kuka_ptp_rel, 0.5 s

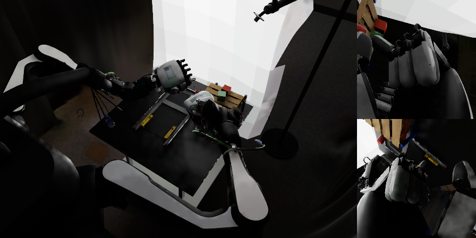R joints -9 -38 48 46 -24 -129, 386 -170 133, -25 23 -94, -68 -74 0, 52, tips 35 109 72, 37 33 78, 23 74 6, 39 72 -7, 54 70 -19. L joints 30 -82 71 -11 -50 101, 542 -32 136, 29 -65 -71, 51 -52 68, 0, tips 36 -86 70, 35 -60 71, 19 -74 13, 34 -73 -1, 49 -73 -14. Camera -164 -429 899, 55 34 -77, 53 -85 0

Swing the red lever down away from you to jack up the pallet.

R: GRIP(56.1)
L: PTP_REL {A1 -6.56, A2 0.77, A3 -5.73, A4 -28.77, A5 3.89, A6 9.46}
L: GRIP(0.1)
